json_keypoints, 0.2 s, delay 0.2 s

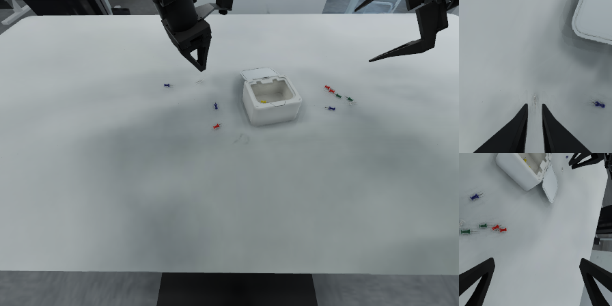R 606 -254 111, 13 74 -66, 61 47 64, 100. L 603 99 49, 10 -18 -98, -86 -51 0, 16. Base. Camera 216 23 288, 51 1 -86, 1 -100 -1
{"right": {"points": [590.7, -343.1, 190.7, 570.0, -282.2, 73.1, 642.6, -226.4, 149.9]}, "left": {"points": [590.7, 119.7, 166.2, 587.7, 89.5, 48.7, 618.8, 107.9, 48.8]}, "base": [0.0, 0.0, 0.000]}

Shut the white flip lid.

{"right": {"points": [590.8, -342.9, 190.5, 569.9, -282.1, 72.8, 642.7, -226.0, 149.9]}, "left": {"points": [580.5, 127.9, 182.3, 570.5, 92.0, 65.5, 614.1, 118.1, 64.8]}, "base": [0.0, 0.0, -0.001]}
